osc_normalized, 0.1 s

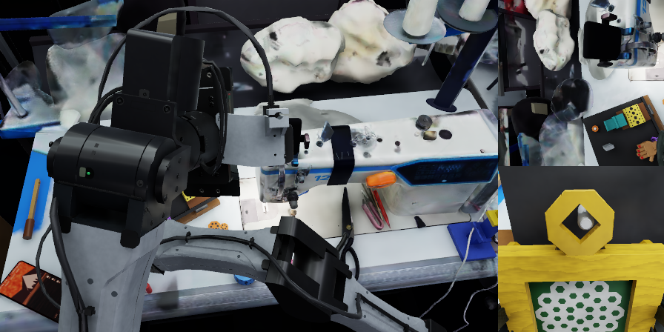R 312 331 93, 67 33 -66, 44 -90 0, 84. L 246 94 427, 66 -39 -64, -69 3 -73, 98. Camera -95 109 820, 58 -7 -81, -13 -99 0

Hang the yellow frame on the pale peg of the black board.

[0.004, 0.003, -0.004, 0.000, 0.000, 0.000, -0.42, 0.000, 0.000, 0.000, 0.000, 0.000, 0.000, -1.00]
